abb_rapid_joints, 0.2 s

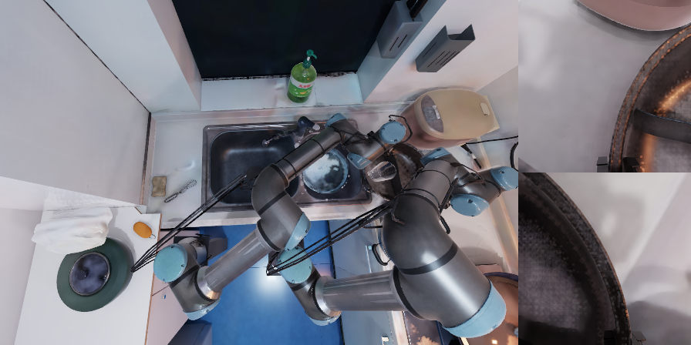R joints -145 -120 -87 -70 91 -179, 254 -804 69, -6 12 -99, -83 -56 -2, 13. L joints -141 -159 -28 -59 87 -176, 500 -646 67, 21 -35 -91, -83 -56 2, 13. Camera 112 -95 983, 27 1 -96, 1 -100 0
T_ROB_R: MoveAbsJ [-145.4,-120.5,-87.2,-69.6,91.3,-179.4], vmax, fine, tool0;
T_ROB_R: g_MoveTo 12.5;
T_ROB_L: MoveAbsJ [-141.4,-158.6,-28.4,-59.1,87.5,-176.3], vmax, fine, tool0;
T_ROB_L: g_MoveTo 13.1;

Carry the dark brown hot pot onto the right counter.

T_ROB_R: MoveAbsJ [-145.5,-121.0,-87.0,-69.1,91.4,-179.6], vmax, fine, tool0;
T_ROB_R: g_MoveTo 0.0;
T_ROB_L: MoveAbsJ [-141.7,-159.1,-27.8,-59.0,87.4,-176.6], vmax, fine, tool0;
T_ROB_L: g_MoveTo 0.0;
